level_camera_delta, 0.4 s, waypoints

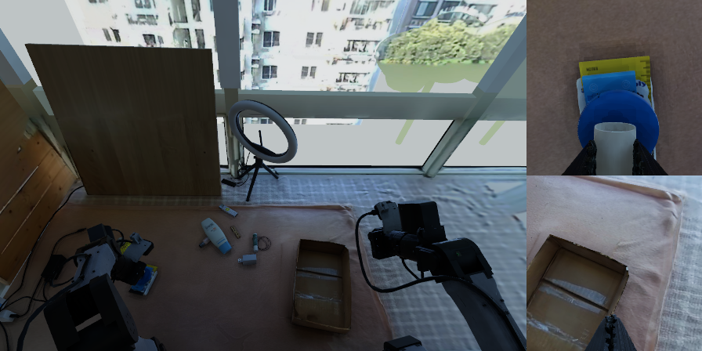R 317 624 360, -16 78 60, 97 2 24, 2. L -371 837 336, 6 97 21, 94 1 -33, 22. Camera 902, 3 73 68, 100 -3 0

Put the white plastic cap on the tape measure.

R500500500 L503503500502502497495
